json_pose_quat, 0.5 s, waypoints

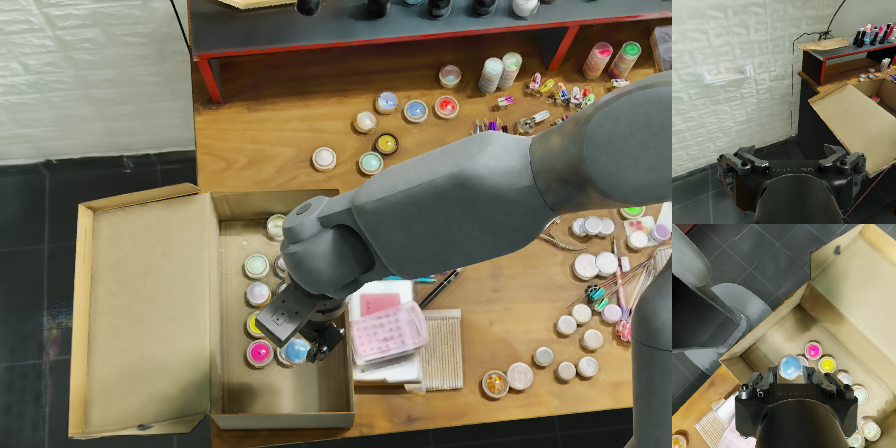R 291 76 124, -14 19 -97, 79 62 0, 35. L 296 595 266, 72 -37 -59, -46 -89 -1, 102. Camera 94 63 1201, 32 -6 -95, -18 -98 0
{"right": {"position": [0.291, 0.076, 0.124], "rotation": [0.106, -0.435, -0.892, -0.052], "gripper": 0.035}, "left": {"position": [0.296, 0.595, 0.266], "rotation": [0.105, 0.864, -0.214, 0.442], "gripper": 0.102}}

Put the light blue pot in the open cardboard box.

{"right": {"position": [0.269, 0.095, 0.065], "rotation": [0.113, -0.382, -0.916, -0.043], "gripper": 0.028}}
